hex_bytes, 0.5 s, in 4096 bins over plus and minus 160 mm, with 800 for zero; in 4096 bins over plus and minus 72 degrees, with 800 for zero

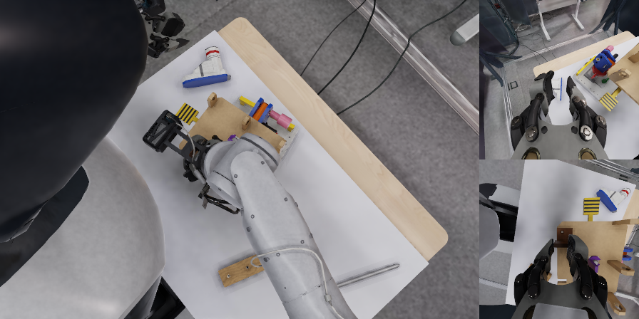R -93 895 253, -42 84 34, 58 -4 81, 25. L -121 864 501, 85 47 23, 26 0 -96, 22. Camera 1115, 0 96 26, 100 0 0

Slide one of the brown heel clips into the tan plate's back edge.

7FC7DE80A8068037F8AFE800800800800800800CF6
